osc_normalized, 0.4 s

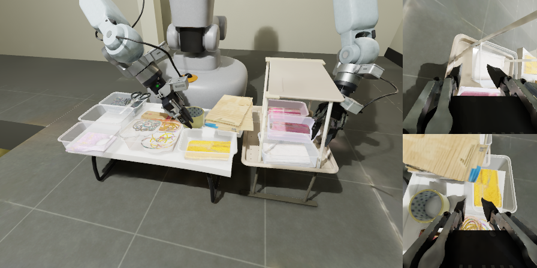R 524 132 76, -7 57 -82, 99 16 3, 34. L 462 548 28, 53 -26 -81, 20 -89 42, 55. Camera 1086 309 450, -79 -20 -58, -24 97 -1

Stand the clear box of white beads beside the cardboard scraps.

[0.000, 0.000, 0.000, 0.000, 0.000, 0.000, 0.24, 0.117, -0.050, -0.184, -0.017, 0.003, 0.004, -0.13]
